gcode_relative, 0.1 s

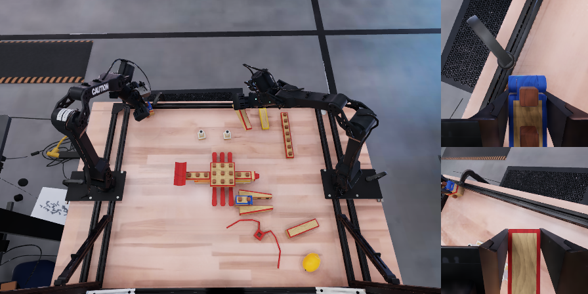R 314 -67 125, 35 62 -70, 41 -78 -48, 31. L 345 342 46, 14 -31 -94, -91 -40 0, 31. Camera -301 15 1024, 42 0 -91, -1 -100 0

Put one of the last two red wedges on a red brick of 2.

T1 G91 G1 X-3.5 Y3.6 Z5.4 A3.5 B0.7 C0.7 S0.0
T2 G91 G1 X0.0 Y0.0 Z0.0 A0.0 B0.0 C0.0 S0.0
